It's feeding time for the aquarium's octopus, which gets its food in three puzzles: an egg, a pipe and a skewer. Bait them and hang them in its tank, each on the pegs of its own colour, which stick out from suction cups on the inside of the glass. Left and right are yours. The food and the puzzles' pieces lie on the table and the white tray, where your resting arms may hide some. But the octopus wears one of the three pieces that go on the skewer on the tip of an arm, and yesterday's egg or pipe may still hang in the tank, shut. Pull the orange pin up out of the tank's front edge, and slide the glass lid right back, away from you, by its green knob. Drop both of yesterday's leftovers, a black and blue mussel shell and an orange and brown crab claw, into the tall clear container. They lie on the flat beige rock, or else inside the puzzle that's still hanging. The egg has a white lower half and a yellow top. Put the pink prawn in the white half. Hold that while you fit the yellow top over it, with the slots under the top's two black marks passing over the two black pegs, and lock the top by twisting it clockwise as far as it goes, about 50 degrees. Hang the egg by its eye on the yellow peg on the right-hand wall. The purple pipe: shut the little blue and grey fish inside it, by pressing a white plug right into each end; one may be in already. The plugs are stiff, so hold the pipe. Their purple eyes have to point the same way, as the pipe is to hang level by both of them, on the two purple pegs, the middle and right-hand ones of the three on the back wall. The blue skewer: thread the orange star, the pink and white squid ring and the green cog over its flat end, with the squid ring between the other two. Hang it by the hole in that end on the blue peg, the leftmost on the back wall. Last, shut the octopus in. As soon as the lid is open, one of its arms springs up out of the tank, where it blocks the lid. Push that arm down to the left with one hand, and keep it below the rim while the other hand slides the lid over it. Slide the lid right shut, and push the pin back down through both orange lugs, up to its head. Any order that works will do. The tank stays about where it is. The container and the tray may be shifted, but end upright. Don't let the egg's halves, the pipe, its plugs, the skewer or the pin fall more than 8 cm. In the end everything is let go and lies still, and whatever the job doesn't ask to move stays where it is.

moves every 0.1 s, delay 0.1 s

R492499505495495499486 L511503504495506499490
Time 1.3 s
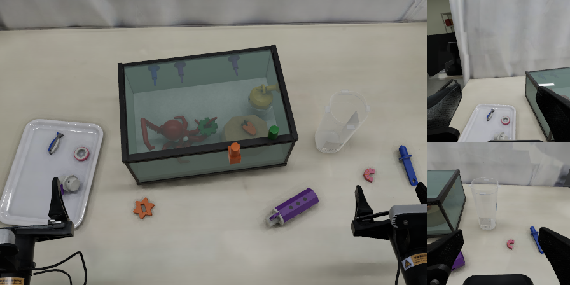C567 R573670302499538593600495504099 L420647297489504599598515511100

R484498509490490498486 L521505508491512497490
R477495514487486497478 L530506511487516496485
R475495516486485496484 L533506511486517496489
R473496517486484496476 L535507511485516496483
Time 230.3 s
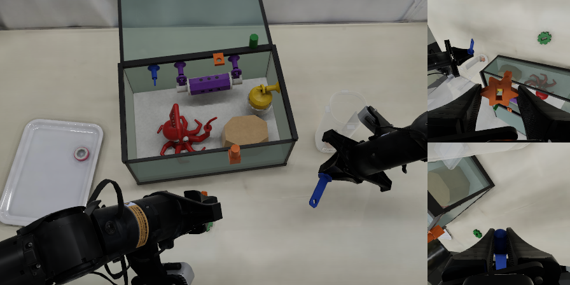C567 R549685314446584503573549453014 L490644287552577538416554508047

R466490485490513514490
R473493487491510511490
R471492486490511512490
R467490485488512514490
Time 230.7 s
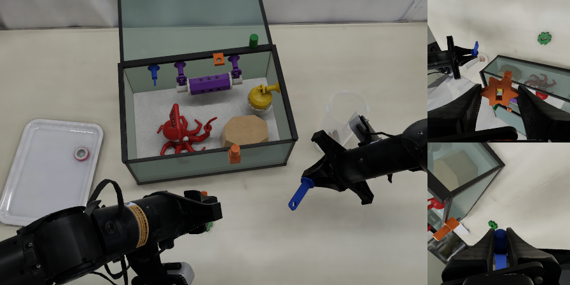C567 R540682310437578503561552441014 L490644287552577538416554507047

R462488483485513516490
R460486483484514517490
R461486482483513516490
R462486482482513516490
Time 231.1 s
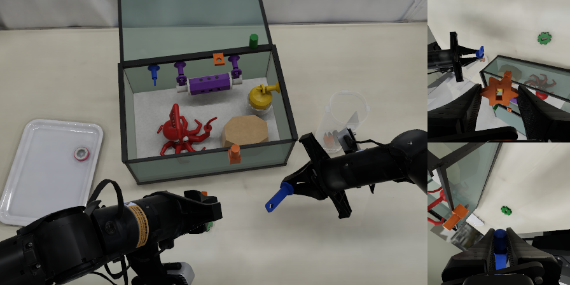C567 R528678305427568501545550426014 L490644287552577538416554507047

R464486483480513516490
R465486483480512515490
R466486484479511515490
R467487484479510514490
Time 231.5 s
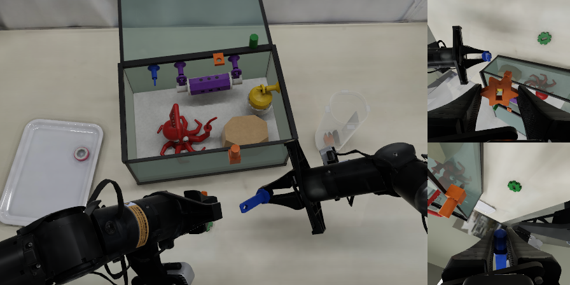C567 R516673299417556499528540412014 L490644287552577538416554507047

R478491489485508510490
R481493490486507509490
R483494491486506508490
R483494491486506507490
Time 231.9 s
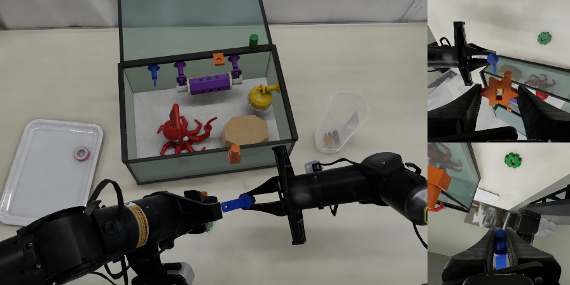C567 R508669295412546497518527405014 L490644287552577538416554507047

R487496494488505505490
R493500496492504503490 L502503501
R498503498495503502490 L504506502
R500504499497502501490 L505508502
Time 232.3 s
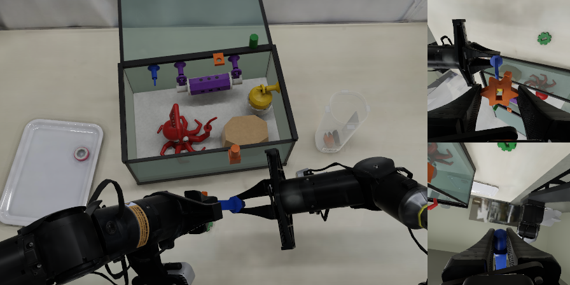C567 R504667293409542496513519403014 L490645287552577538416554507047

R501504500497502500490 L506508502
R501504500 L506507503
R500504500 L506506503
R500504500 L505505503
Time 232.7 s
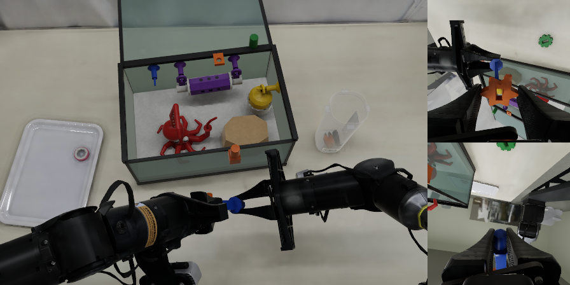C567 R504667293409541496512518402014 L492647287552577537416554506047

R500503500 L503503502
R500503500 L501501502
R500502501 L500500502
R500502501 L500500502
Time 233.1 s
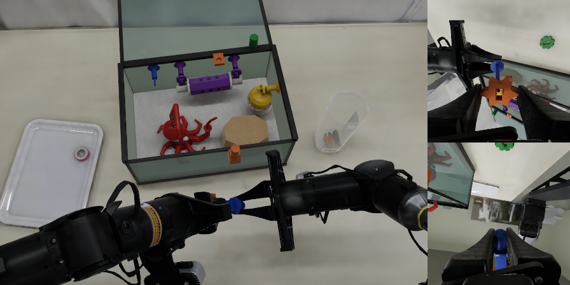C567 R504667293409541496511517402014 L493649288552577536416554506047

L500500502
L499500502
L500499502
hold
